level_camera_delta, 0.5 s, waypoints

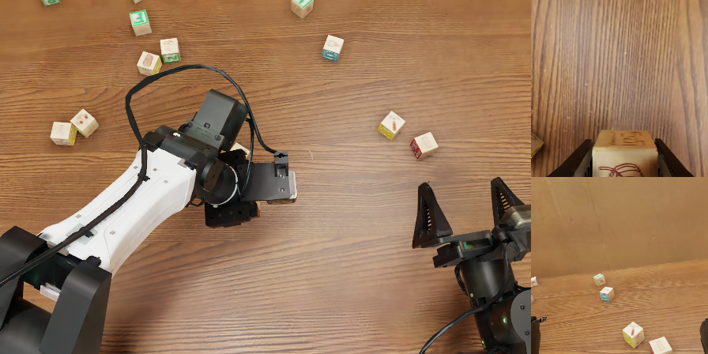R 249 685 224, -17 -1 99, 96 20 17, 98. L -22 826 249, 39 92 4, 8 1 -100, 30. Camera 890, 0 94 33, 100 0 0

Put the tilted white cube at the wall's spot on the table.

R500500500500500500500 L508528491497503500489
